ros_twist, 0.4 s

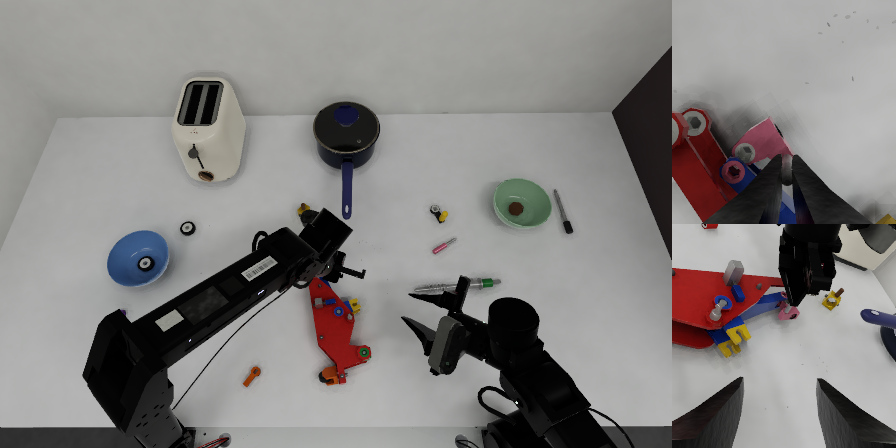R 222 -130 128, 51 74 -44, 82 -28 49, 42. L 331 19 61, 31 -20 -93, -36 -93 8, 5. Camera 56 -1 805, 44 1 -90, 0 -100 -1

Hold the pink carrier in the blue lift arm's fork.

right_twist: {linear: {x: 0.000, y: 0.000, z: 0.000}, angular: {x: 0.00, y: 0.00, z: 0.00}}
right_gripper: {position: 0.042}
left_twist: {linear: {x: -0.004, y: 0.009, z: 0.001}, angular: {x: -0.02, y: 0.02, z: -0.01}}
left_gripper: {position: 0.000}
